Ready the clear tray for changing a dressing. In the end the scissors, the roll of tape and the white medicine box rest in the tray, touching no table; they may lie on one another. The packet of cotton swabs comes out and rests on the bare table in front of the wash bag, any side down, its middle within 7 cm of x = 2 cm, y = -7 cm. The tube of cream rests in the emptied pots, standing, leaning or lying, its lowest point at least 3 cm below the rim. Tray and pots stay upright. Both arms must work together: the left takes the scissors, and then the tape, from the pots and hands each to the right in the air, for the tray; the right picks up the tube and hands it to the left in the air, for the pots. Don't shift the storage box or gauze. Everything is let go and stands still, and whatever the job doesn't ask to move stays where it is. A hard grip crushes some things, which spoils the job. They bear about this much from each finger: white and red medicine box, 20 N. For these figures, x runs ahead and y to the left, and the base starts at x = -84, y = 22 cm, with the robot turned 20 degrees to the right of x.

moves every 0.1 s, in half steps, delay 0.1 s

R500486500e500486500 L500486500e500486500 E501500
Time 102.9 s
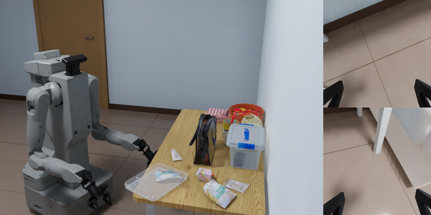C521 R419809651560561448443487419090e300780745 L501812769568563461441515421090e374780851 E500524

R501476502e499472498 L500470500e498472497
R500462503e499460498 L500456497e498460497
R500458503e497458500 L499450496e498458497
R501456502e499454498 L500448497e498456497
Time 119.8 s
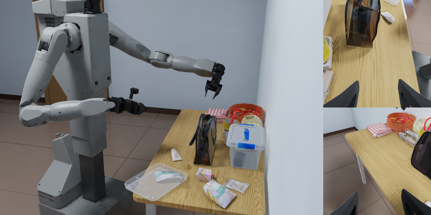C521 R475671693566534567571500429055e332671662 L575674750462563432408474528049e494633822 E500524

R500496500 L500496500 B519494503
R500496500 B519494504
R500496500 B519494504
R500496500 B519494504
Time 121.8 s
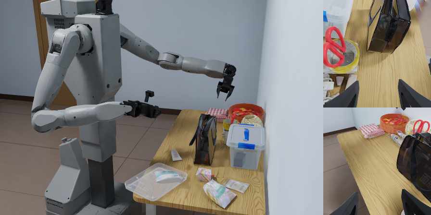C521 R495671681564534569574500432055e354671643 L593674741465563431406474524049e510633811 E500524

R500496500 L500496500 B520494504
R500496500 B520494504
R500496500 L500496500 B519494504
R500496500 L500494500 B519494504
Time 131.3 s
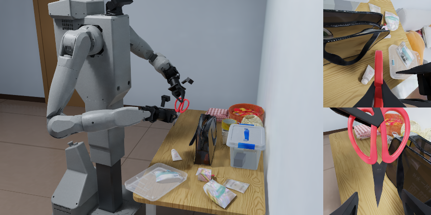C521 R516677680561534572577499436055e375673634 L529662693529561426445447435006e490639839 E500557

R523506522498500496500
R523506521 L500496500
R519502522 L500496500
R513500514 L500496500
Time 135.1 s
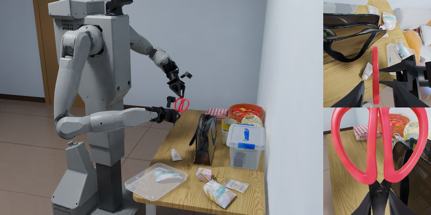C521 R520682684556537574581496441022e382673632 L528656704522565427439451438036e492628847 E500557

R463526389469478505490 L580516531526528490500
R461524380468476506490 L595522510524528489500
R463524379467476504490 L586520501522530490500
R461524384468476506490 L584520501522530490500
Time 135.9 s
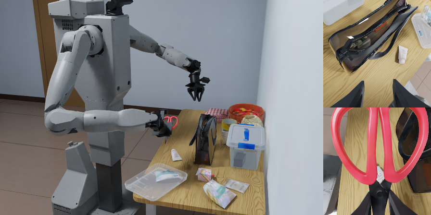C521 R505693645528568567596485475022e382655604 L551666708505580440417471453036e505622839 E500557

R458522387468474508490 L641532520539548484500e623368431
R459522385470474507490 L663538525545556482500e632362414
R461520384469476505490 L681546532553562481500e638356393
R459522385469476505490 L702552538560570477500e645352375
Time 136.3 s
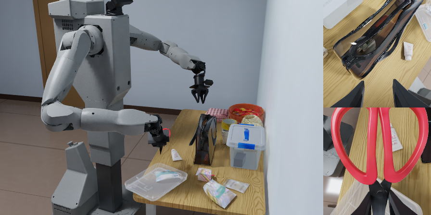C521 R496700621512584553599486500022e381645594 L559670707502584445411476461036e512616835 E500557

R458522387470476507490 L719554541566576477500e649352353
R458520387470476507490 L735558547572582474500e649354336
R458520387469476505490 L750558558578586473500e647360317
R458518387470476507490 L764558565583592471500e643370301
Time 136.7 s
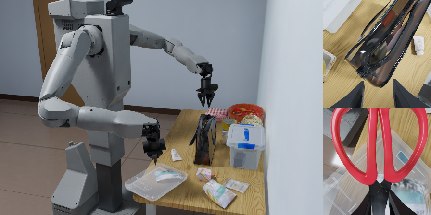C521 R489705603502593538598490518022e381639589 L567675705498587450406481472036e520612827 E500557

R456518388472478506490 L773556574589594468500e636382287
R467512412478482505490e494462476 L777552578593596469500e626396274
R474508433482486504490e495466480 L775544584595594468500e611412265
R489498461489494500490 L751528584591586472500e592432281
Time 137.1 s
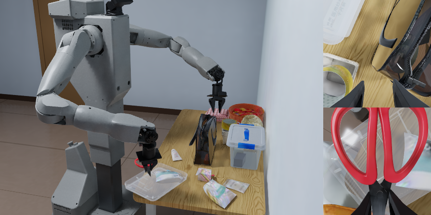C521 R481711586493597522595499533022e380635586 L585685706495593464400493494036e529608813 E500557

R499490483 L720512578583574475500e571450303
R498492496 L667494567567554483500e549460346
R498494496 L615484551551536488500e533470388
R498494496 L567480527530518493500e518480433
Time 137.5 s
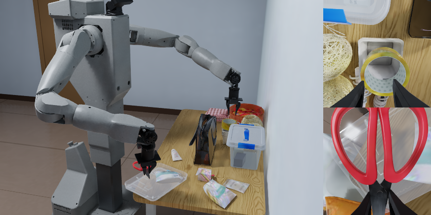C521 R481710584494598520594499533022e379633585 L610689717498600498403499523036e537603794 E500557

R498494496 L523482492505506498500
R498494496 L496492486
R498494496
R499494498 L496502502
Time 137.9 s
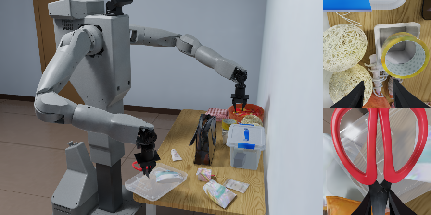C521 R481710583494598520595499533022e379633585 L614685714500600500403501525036e539601787 E500557

R500496500
hold
R501496502
hold
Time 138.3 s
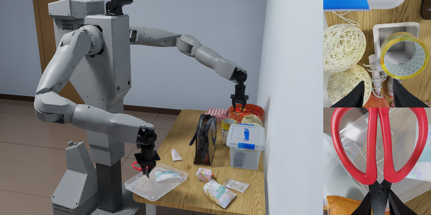C521 R481710583494598520595499533022e379633585 L613686714500600500403500526036e539602787 E500557

L500496500
hold
R500496500
hold
L502496499
R505522496 L496522502
R508548490 L490548502
R509570491 L486576502
R505578502 L485590500e479572483
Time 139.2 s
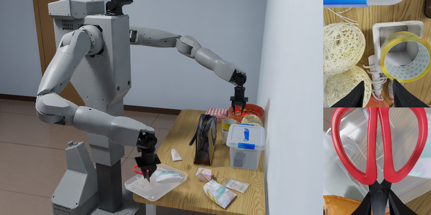C521 R482718581494598519595499532022e381636587 L613693716501600500403501525036e538606787 E500557

R505568506 L486578493e478570477
R502556504 L488572492e480558476
R499534503 L488552497
R499516503 L495522498
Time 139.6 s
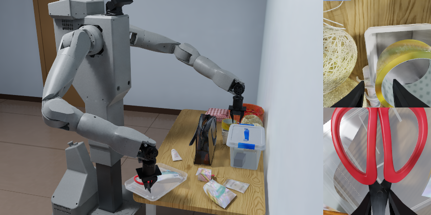C521 R482730581494598520595499532022e384641590 L610708717499600501403499525036e535615784 E500557

R499504503500500500517 L500500496499500498464
R500498500500500500517 L509486491498500496464
R500498500500500500516 L506486493499500498479
L504490494499500498490
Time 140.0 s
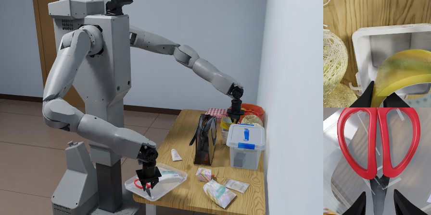C521 R482730581494598520595499532037e385642591 L610710717499600501403499526011e534617783 E500557

L505490496499498498490
L503490497500500500490
L503492497
R501472502 L501466497
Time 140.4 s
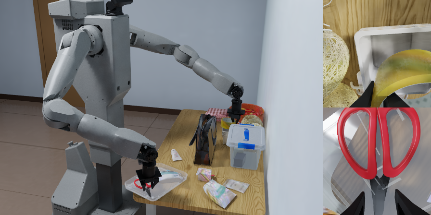C521 R482730582494598520595499532038e384641590 L610708716499600501403499525011e534616785 E500557

R501446502 L499440498
R502410510504502500500 L487404506494500501490
R502388505506504499500 L486382522487498501490
R511404534517508499500 L472402544478496506490e484472613
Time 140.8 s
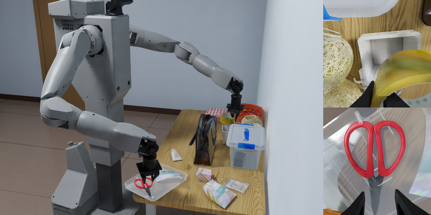C521 R483714586495596526595497530038e383638588 L606690714498600494404500528011e534611793 E500557

R509450529513506500500 L477442546482496504490e479490593
R512466550521508502500 L462464552481496507490
R503482540516506501500 L453494546486498508490
R510474555522506501500 L442480537479500512490
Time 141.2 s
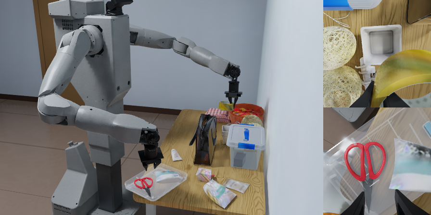C521 R486707593496593537596494526038e382636586 L601682721495598482403500525011e531608808 E500557

R508480536513504500500e504486494 L464476532483500506490
R514472551521508502500e506488493 L458464537477500506490
R509478533513506500500 L472474535482500504490
R515464542520508500500 L454468543477500508490
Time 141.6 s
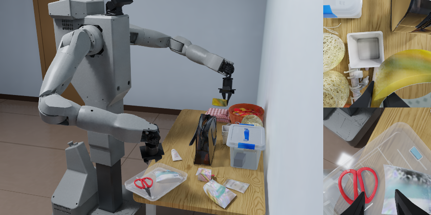C521 R487704603497587549597492521038e383636586 L595674725492594466403501526011e525607821 E500557

R510476531513506500500 L466486535485500507490
R512472550521508502500 L441476536476500511490
R518464573529510502500e505498502 L440466536469498510490
R522456591538512500500e506502504 L419452530460500514490
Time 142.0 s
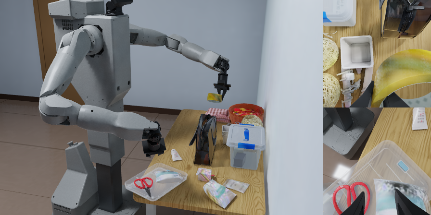C521 R490698612501578563599489512038e384637587 L585669729487586450403501526011e518605834 E500557

R520458588536512501500 L424472531464500512490
R522454582535512499500 L422484516464500512490
R522456587536512501500 L420488493463500515490e451502547
R518460593537512503500 L415488473463500515490e460508534
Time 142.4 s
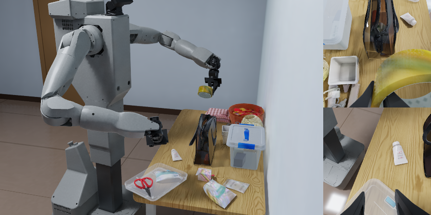C521 R496688629507560580599487501038e384640589 L571663732482569430403500525011e508603846 E500557

R518460593537512503500 L413498449458500515490
R518458593536512501500 L402508439456502515490
R518458588536512501500 L408520428461502516490
R516458589538512501500 L416518417463502515490
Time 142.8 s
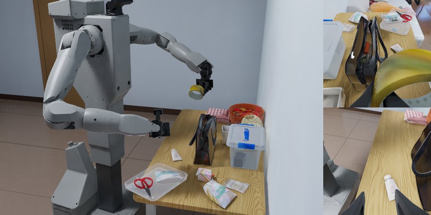C521 R500680647514538592599490489038e385646595 L557662721479545413403501524011e503608848 E500557

R517458591538512502500 L414518403462502513490
R518458593538512502500 L412516397460502514490
R519458590536512501500 L415516400460502514490
R518458588536512501500 L414520403463502515490e488592449
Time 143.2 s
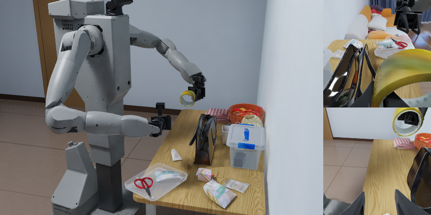C521 R505672664523513596597495477038e384654602 L542665702476518405403501525011e503619843 E500557

R513466571529508502500 L430518422471502513490e485580452
R507474554522506501500 L445514437476500511490e485566458
R503484527512502501500 L469512466487500506490
R500492509 L491502489
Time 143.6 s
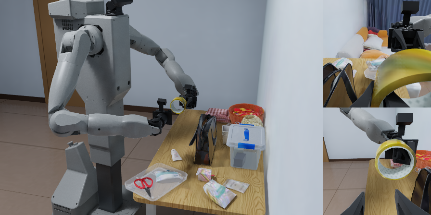C521 R507667676528497596596500472038e384660609 L529669689473501404404498527011e501631836 E500557

R500494500 L507494501
R499496498 L509496505
R499496498 L505496502
R499496498 L503496503
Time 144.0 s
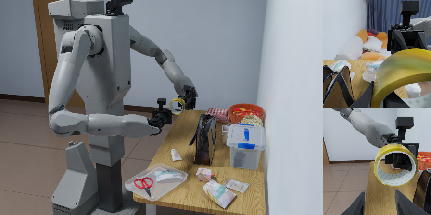C521 R506667676528497596596500472038e384660610 L530669689474501403403499526011e501633835 E500557

R499496498 L503496503
R499496498 L503496501
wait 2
L500496500
L500496500
hold
L500496500
L498496501
R505500520498504495500 L500496500
R509502540495506489500
R513502562494506487500
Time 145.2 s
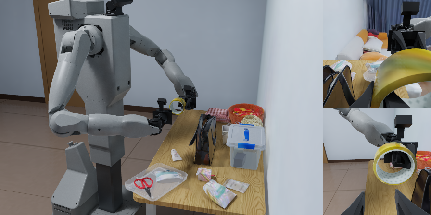C521 R508668676531499595595496469038e384661611 L530669689474501403403499526011e501633835 E500557

R511502578496504486500
R507500565497504488500
R509496549499502492500
R510496542 L500496500
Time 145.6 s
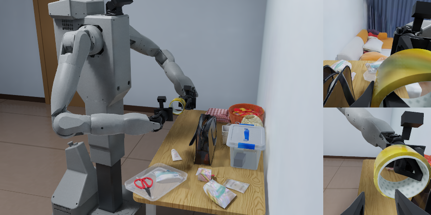C521 R510670689533500594594489467038e386665616 L530669689474501403403499526011e501633835 E500557

R512494536
R509494535501500497500
R508494523
R506494519
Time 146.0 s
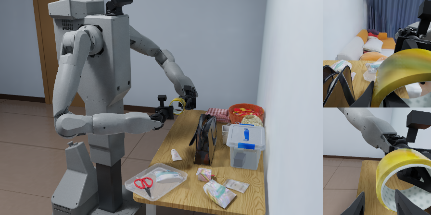C521 R511670694533500594594488467038e387667618 L530669689474501403403499526011e501633835 E500557

R508494518
R507494521
R507494521
R506494519
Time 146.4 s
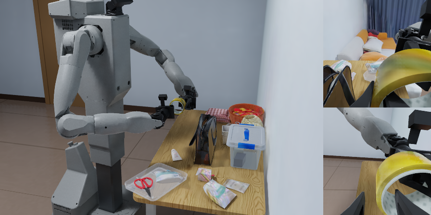C521 R512670697533500594594488467038e388667620 L530669689474501403403499526011e501633835 E500557

R507494516
R505494511499502498462
R502494505499502498462
R500494504502500499477
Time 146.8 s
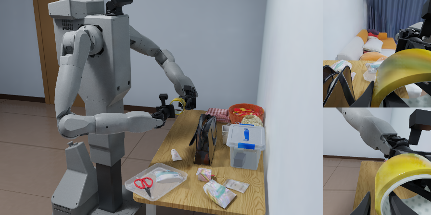C521 R513670698533500594594488467010e389668621 L530669689474501403403499526011e501633835 E500557

R502494504502500499491
R502494504501500497491
R502494504501500497491
R502494504
R501494502
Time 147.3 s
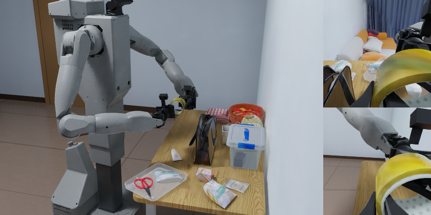C521 R513670699533500594594488467010e389668621 L530669689474501403403499526011e501633835 E500557

R501494502
R502494499
R502494499
R500496500
hold
R500496500
R500496500
R500496500
R500496500
hold
R500496500
L500496500500500500526
L501496502500500500526
L497498503500502500521
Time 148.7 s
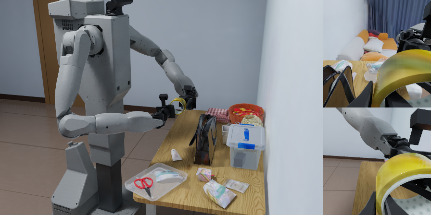C521 R513670699534499594593487466010e389668621 L531668689475500403403498525034e501633835 E500557

L495500504
R488500475497500503491 L501498522
R480502447495500502491 L508498538
R468516416479502507491 L517496561
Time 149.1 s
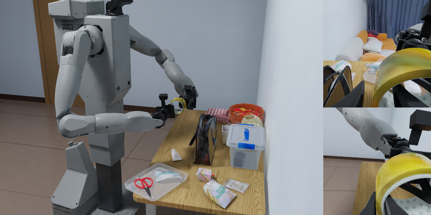C521 R512669696533500594594487467010e387666618 L531668692474500404404498526035e501631837 E500557

R461532399466502513491 L522496572
R455536397459502516491 L518500564
R456534399459502516491 L514504551
R457532401461500516491 L508500527
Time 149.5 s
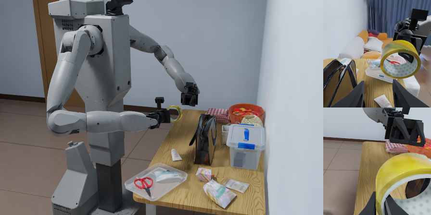C521 R504677677534526590594488468010e380656605 L535668704474501403403499526035e499626842 E500557

R457532401461500516491 L502496510
R461530399461502516491 L496496502
R461526399460502514491 L498496501
R459528400460502514491 L498496501
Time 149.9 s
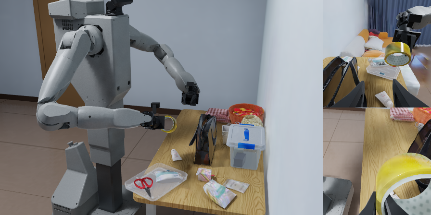C521 R495685657529555578595490471010e373643594 L536668705474501403403499526035e499625843 E500557

R458528398459502516491e475440463 L498496501
R458528398459502516491e476444467 L498496501
R460528402461502516491 L498496501
R456530403463502515491 L500496500
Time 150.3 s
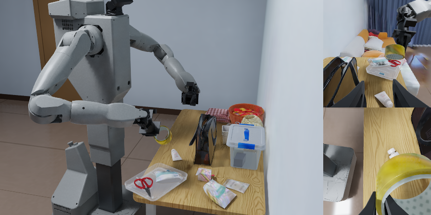C521 R488691640524575562596492472010e370634587 L536668705474501403403499526035e499625843 E500557

R457530401461502516491 L500496500
R459526400461502516491 L500496500
R461524399461502516491
R461524399461502516491
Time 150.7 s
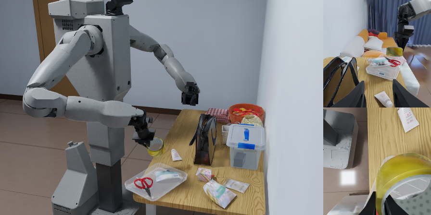C521 R480698622516591539596495474010e367626583 L536668705474501403403499526035e499625843 E500557

R459526400461502516491
R460524397461502516491
R460524397461504516491
R467538412466504511491 L500496500
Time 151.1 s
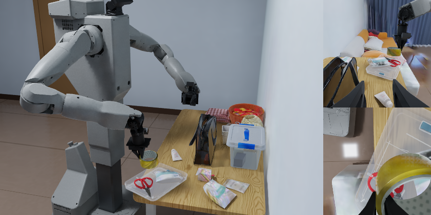C521 R472705603505599513597498474010e366621581 L536668705474501403403499526035e499625843 E500557

R474552428474502510491
R482562460485502507491
R495562485495502502491
R502556499
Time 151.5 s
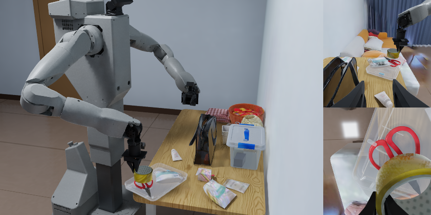C521 R468718592501600500596499473010e367624582 L536668705474501403403499526035e499625843 E500557

R500550500
R499526498500500500525
R497506499500500500525
R499494498498500501520
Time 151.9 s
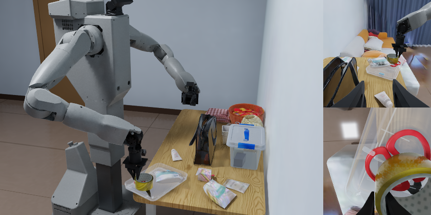C521 R468724593501600500596499473031e368627584 L536668705474501403403499526035e499625843 E500557

R498492496
R498466496
R498440496 L500496500
R520420515500496500500
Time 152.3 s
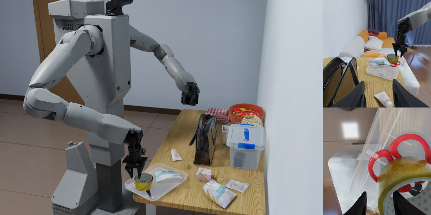C521 R468720595500600501597500474033e368627583 L536668705474501403403499526035e499625843 E500557

R539416533502492499500
R562446569505486498500
R575478591505480498500
R583498605507478497500e571576536 L499496498
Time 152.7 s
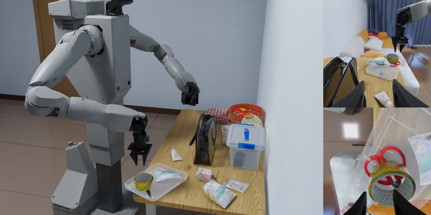C521 R477708604500600502598500482033e374629584 L536668705474501403403499526035e499625843 E500557

R582500608510480498500e576574540
R580500604511480499536
R581496600508480498536
R585490595507480497522
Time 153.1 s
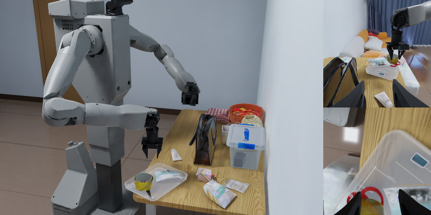C521 R491710625499600509600501497065e389642591 L536668705474501403403499526035e499625843 E500557

R583492596507480497500
R582494597506480499500
R581494599506480499500
R582492599508480498500e600514540
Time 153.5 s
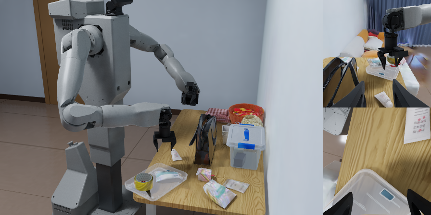C521 R506710644498599513599501512068e406650599 L536668705474501403403499526035e499625843 E500557

R580494598508482498500e599506538
R567490570505486498500
R555488552503490497500
R527494525
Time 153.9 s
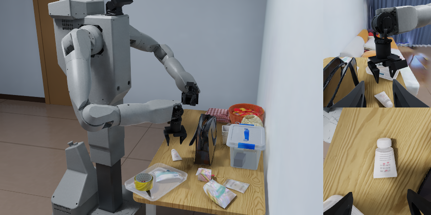C521 R519709661498598518597498523069e420652605 L536668705474501403403499526035e499625843 E500557

R509498505e513490500
R499498494e504488494
R498500490
R500498491
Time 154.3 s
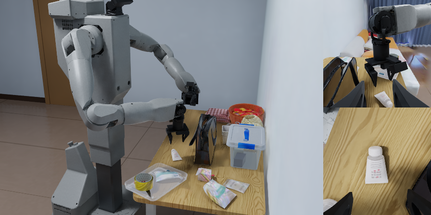C521 R520710663497598518597499524068e424652607 L536668705474501403403499526035e499625843 E500557

R501498493
R499498494
R500496496
R499496498
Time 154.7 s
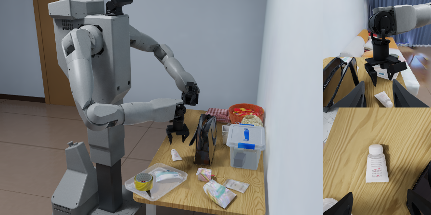C521 R520710662497598517597499524068e423652606 L536668705474501403403499526035e499625843 E500557

hold
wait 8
R498516501
R497534503501498502500
R493554510
